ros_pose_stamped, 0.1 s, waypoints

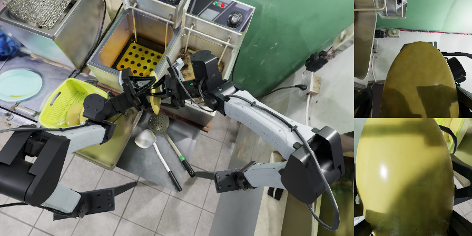R 301 0 404, 6 94 -34, -10 -33 -94, 65. L 337 -5 398, 29 -95 13, 5 15 99, 91. Camera 69 -8 926, 28 -10 -96, -14 -99 6
right_pose: {position: {x: 0.3012, y: -0.0002, z: 0.4041}, orientation: {x: -0.815, y: 0.057, z: 0.006, w: 0.577}}
right_gripper: {position: 0.0652}
left_pose: {position: {x: 0.3366, y: -0.0052, z: 0.3979}, orientation: {x: 0.646, y: 0.128, z: 0.080, w: 0.749}}
left_gripper: {position: 0.0915}

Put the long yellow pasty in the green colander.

right_pose: {position: {x: 0.3013, y: 0.0000, z: 0.4044}, orientation: {x: -0.812, y: 0.062, z: 0.005, w: 0.581}}
right_gripper: {position: 0.0546}
left_pose: {position: {x: 0.3416, y: -0.0047, z: 0.4043}, orientation: {x: 0.641, y: 0.124, z: 0.089, w: 0.752}}
left_gripper: {position: 0.0682}
